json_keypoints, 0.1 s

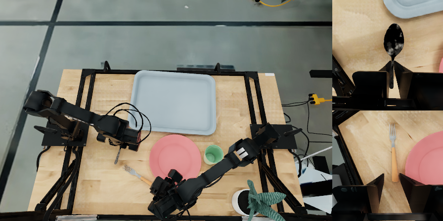R -251 50 54, 17 49 -86, 85 -52 -13, 34. L -51 226 59, 0 1 -100, -25 -97 -1, 5. Camera -305 26 1031, 40 -1 -91, 1 -100 1
{"right": {"points": [-271.4, -8.9, 157.0, -274.4, 63.8, 57.8, -228.5, 35.9, 50.7]}, "left": {"points": [-51.1, 224.7, 179.0, -54.2, 213.8, 58.9, -47.8, 238.3, 59.1]}}

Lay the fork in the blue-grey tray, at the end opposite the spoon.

{"right": {"points": [-270.2, -8.5, 157.2, -273.0, 64.2, 58.0, -227.4, 36.8, 51.2]}, "left": {"points": [-51.0, 223.9, 181.1, -53.2, 214.3, 61.1, -48.2, 233.6, 61.1]}}
